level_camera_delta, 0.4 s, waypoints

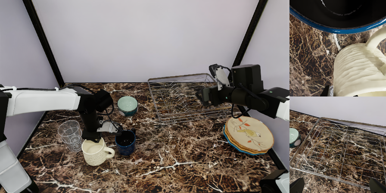R 259 420 521, -34 51 79, 92 0 40, 92. L -206 594 415, -1 100 6, -1 6 -100, 26. Camera 667, 0 65 76, 100 0 0

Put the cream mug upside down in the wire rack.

R500500500 L497499503500498500494
